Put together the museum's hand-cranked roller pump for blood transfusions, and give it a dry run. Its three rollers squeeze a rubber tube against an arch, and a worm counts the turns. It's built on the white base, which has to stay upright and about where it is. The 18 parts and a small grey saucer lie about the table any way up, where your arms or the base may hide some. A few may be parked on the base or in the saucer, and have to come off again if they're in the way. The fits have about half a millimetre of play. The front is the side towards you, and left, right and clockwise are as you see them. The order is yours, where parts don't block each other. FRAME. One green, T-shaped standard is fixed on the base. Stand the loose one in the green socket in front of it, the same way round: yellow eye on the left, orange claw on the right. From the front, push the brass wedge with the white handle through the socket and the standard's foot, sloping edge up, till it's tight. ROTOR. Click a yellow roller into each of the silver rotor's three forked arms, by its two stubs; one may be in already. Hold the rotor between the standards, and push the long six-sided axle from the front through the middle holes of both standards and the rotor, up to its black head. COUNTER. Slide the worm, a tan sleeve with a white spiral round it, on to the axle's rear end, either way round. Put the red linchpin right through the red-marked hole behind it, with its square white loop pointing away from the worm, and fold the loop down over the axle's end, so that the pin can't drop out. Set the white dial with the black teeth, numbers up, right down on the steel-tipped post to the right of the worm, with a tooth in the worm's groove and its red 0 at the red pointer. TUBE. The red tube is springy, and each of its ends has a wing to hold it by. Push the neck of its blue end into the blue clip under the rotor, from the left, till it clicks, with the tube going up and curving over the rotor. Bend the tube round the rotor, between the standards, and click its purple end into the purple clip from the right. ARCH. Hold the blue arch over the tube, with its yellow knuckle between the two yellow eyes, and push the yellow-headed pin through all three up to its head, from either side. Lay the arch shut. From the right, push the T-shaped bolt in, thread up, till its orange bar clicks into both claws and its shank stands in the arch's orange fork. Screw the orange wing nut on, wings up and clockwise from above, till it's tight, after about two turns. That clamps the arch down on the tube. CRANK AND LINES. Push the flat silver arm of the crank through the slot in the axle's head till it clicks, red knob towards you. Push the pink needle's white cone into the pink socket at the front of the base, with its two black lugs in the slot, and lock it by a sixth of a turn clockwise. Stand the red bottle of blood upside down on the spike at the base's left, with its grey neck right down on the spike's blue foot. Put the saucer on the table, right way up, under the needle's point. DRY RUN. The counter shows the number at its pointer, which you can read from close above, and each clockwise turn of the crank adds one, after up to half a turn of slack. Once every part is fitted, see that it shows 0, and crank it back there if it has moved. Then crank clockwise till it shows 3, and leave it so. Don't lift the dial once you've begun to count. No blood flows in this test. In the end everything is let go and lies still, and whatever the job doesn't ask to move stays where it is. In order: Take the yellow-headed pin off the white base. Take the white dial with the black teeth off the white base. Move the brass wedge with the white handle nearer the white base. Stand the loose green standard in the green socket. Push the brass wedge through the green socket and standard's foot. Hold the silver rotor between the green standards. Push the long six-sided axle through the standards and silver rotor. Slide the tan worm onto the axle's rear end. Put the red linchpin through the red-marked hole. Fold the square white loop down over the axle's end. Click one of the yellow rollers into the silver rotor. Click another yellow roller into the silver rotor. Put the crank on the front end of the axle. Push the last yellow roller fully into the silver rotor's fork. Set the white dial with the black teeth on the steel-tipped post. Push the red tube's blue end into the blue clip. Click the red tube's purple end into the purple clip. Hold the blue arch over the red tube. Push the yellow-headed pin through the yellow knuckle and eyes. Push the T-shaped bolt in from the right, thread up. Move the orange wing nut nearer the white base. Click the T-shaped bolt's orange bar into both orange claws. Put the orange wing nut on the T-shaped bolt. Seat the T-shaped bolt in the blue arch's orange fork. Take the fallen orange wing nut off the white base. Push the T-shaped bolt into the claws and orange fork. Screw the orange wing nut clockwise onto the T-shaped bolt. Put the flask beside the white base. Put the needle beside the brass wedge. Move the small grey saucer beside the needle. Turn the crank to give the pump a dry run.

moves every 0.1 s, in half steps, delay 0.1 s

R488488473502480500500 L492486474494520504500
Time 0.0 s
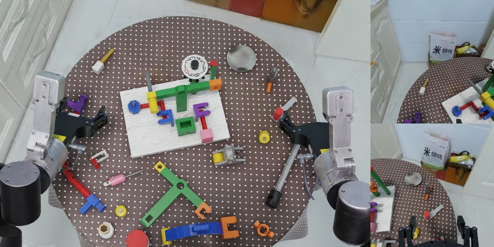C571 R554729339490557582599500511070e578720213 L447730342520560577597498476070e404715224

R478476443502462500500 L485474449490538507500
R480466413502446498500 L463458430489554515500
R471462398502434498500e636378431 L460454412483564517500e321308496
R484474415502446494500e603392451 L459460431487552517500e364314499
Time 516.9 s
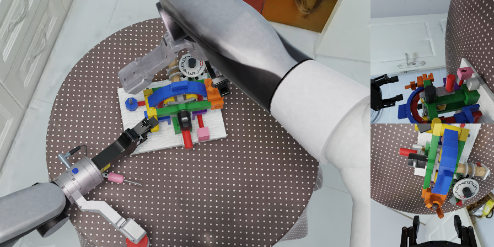C571 R511716352517598508458500591060e549628289 L481736336574513566485599498016e379685253

R500500498498462498500
R500498502500462498500
R500500500498462500500
R504500500498462500500
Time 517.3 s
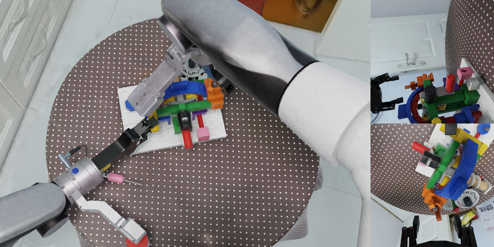C571 R511716352515598511434502575060e551627288 L481736336574513566485599498016e379685253

R502500500498462498500
R502500500498462498500
R500500502498462500500
R502500500496462500500
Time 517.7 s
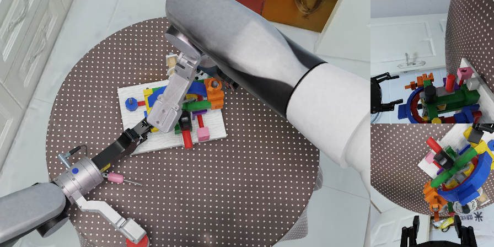C571 R511716352512598513415504553060e553626288 L481736336574513566485599498016e379685253

R502500500496462498500
R500500500498462498500
R500500500498460500500
R502500500496462500500
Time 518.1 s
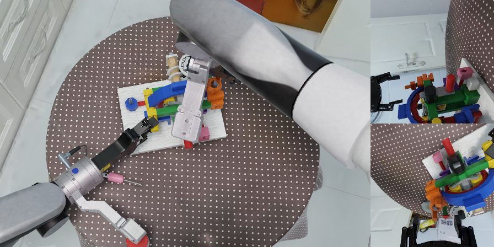C571 R511716352510599514404506526060e555626288 L481736336574513566485599498016e379685253

R502500500496462500500
R500500502498462500500
R500500500496464500500
R498502498496464500500e518520505
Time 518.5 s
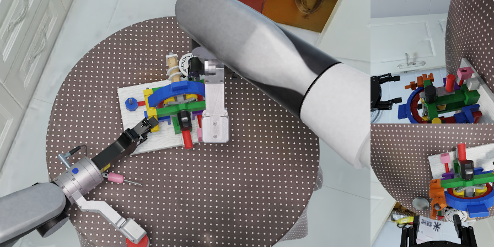C571 R511716352507599514400507501060e557626288 L481736336574513566485599498016e379685253

R498502500496464500500e520524507
R496504496494464502500
R496502498494464502500
R498502498494466500500
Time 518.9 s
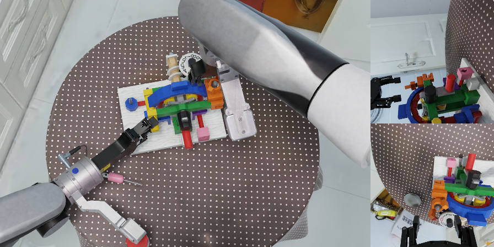C571 R511716352504599513405508470060e560630289 L481736336574513566485599498016e379685253

R498504498496466500500
R496504496496466502500
R496504494494468502500
R504496500496466496500e457446485
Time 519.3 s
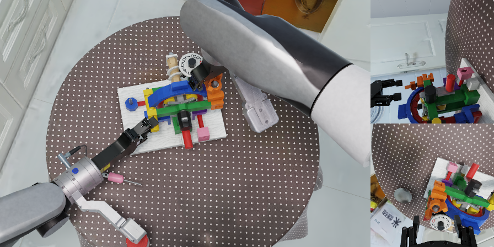C571 R511717352500599511414506449060e561632289 L481736336574513566485599498016e379685253

R506494502498464496500e471470492
R506496502496464496500
R500498500496468498500
R494502496496470500500
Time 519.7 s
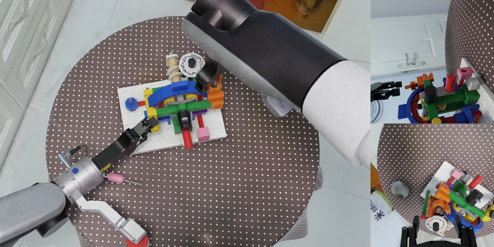C571 R512716352500600508432506427060e556626288 L481736336574513566485599498016e379685253

R494502496496470502500
R500500500496472500500
R500498502496474498500
R500504500498484498500
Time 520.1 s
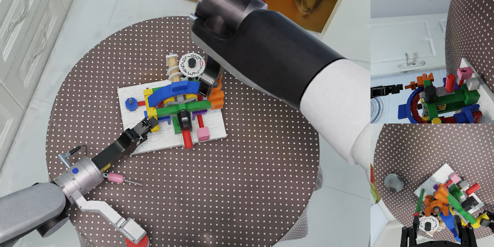C571 R511717352498600505448503414060e554625288 L481736336574513566485599498016e379685253

R500510500e510516505
R500508500e514516505
R496508496
hold
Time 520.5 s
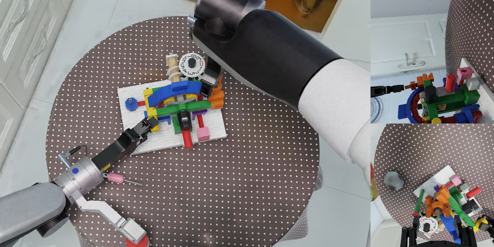C571 R511718352499600505453504412060e554627288 L481736336574513566485599498016e379685253

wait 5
R498506498500502502494
R498512498502502504494
R500516498
R500516496
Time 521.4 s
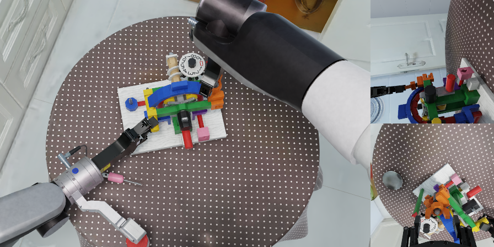C571 R511719352497600505452503413055e556628288 L481736336574513566485599498016e379685253

R498516498500502502500
R498516498500502504500
R502512498
R500506498
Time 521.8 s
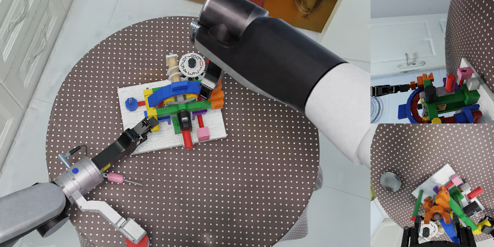C571 R511722352496600506451503413054e557629289 L481736336574513566485599498016e379685253

hold
hold
hold
R498500500500500500460
R498500498500500500460
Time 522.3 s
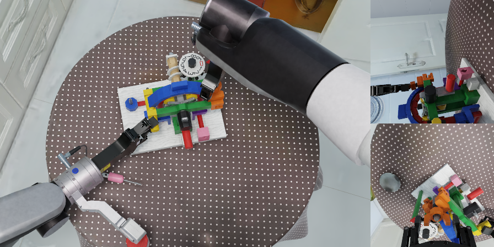C571 R511722352496600505451503413054e558630289 L481736336574513566485599498016e379685253

R500500498500500500460
R500500500500498500460
R500500500500498500460
hold
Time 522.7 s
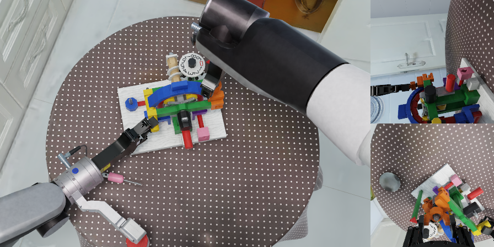C571 R511722352496600506451503413043e558630289 L481736336574513566485599498016e379685253

hold
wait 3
R500500498500508502490
R500500500500516506490
R502500500500522506490
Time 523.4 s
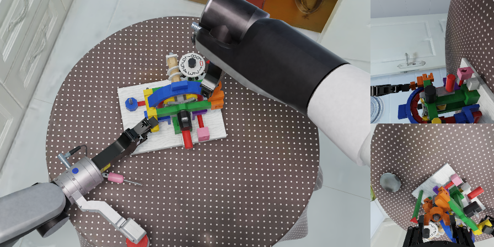C571 R511722352495600506448503415043e559630289 L481736336574513566485599498016e379685253

R502500498500526502490
R500502498500526500490e494494498
R498502498498524502490e486486497
R502500500500524498490
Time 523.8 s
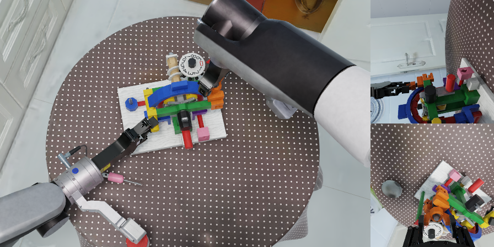C571 R511722352494600507433501426043e561631289 L481736336574513566485599498016e379685253

R500500500500526498490
R500500500500526500490
R500500500502524500490
R500500500502524500490
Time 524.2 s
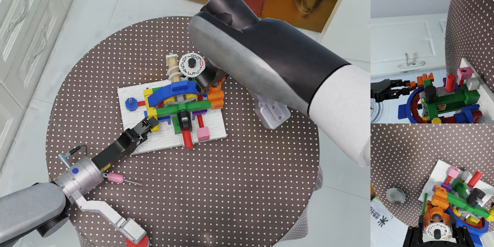C571 R511722352496600508420501440043e559629289 L481736336574513566485599498016e379685253

R500500500500524498490
R500500500500524498490
R500500500502524500490e502500500
R502500500502526500490e510508501
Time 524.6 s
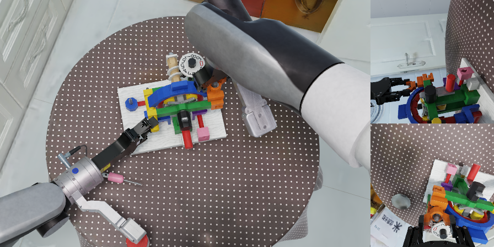C571 R511722352498599510410502456043e556627288 L481736336574513566485599498016e379685253

R500502498500526502490
R500500498500526500490
R502500498500526500490
R502500500500528498490e514518505
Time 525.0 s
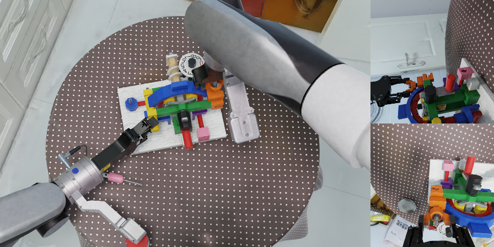C571 R511723352499599511403502475043e556627288 L481736336574513566485599498016e379685253

R500500500500530498490e521528509
R496504498498534504490
R500502500500534502490
R500500500500534500490
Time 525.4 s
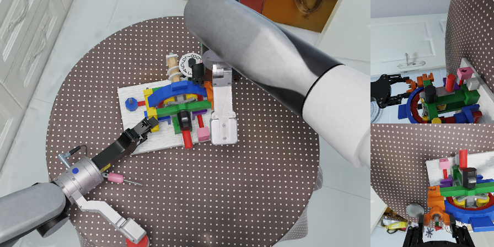C571 R511723352502599511400502498043e558630289 L481736336574513566485599498016e379685253

R500500500502532500490e508514503
R500500500502532500490e510514503
R498502496498534502490
R500500498500534502490
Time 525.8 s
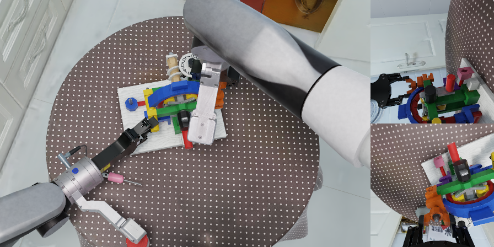C571 R511723352504599511402502519043e558631289 L481736336574513566485599498016e379685253

R498500500500532502490
R500500498500532500490
R500500500500534500490
R498500500500534500490
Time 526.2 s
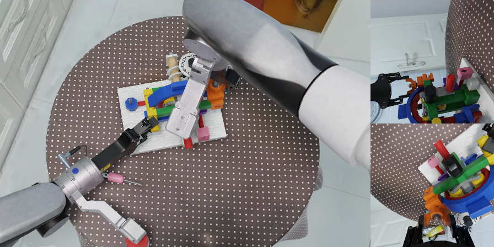C571 R512723352507599510411501546043e557631290 L481736336574513566485599498016e379685253

R498500500500532500490
R498502500500532500490
R498500500500534500490
R498500500500534502490
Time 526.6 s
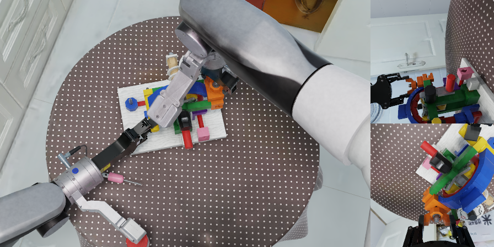C571 R512723352509599508426501567043e555632290 L481736336574513566485599498016e379685253

R498500498500532502490
R498500498500532500490
R498500498500534500490
R498502500500534500490
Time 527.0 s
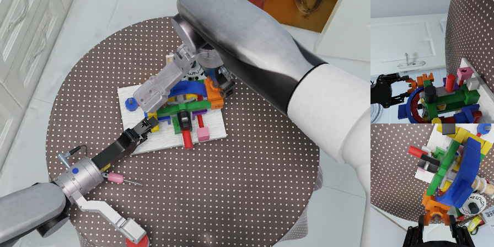C571 R512723352510599506444501583043e554633290 L481736336574513566485599498016e379685253

R498502500500532500490
R496500500500532500490
R496500498500534502490
R498500498500534502490
